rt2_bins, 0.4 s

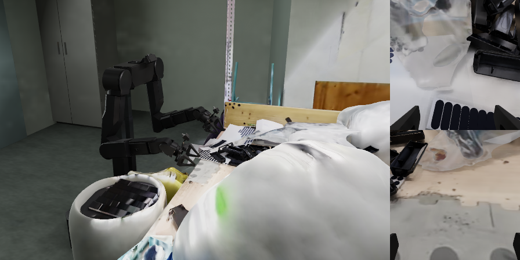R 448 -242 60, 91 10 -39, 11 -99 -1, 99. L 462 141 82, 82 -15 -55, -21 -98 -4, 64. Camera 984 -1733 795, -32 88 -34, 94 34 0

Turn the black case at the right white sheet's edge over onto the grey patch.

0 130 123 136 128 129 143 2 138 94 142 134 144 109 91
